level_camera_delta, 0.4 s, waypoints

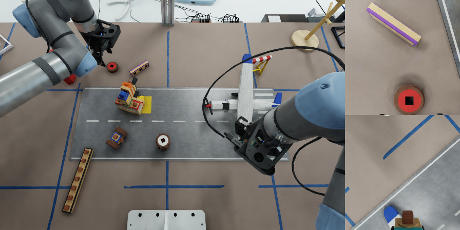R 227 517 104, 1 100 1, -75 0 66, 32. L -281 622 489, 1 100 0, -28 0 -96, 69. Camera 691, 1 94 35, 100 -1 0

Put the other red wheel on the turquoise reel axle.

R499501500500500500468 L495508499500501500499
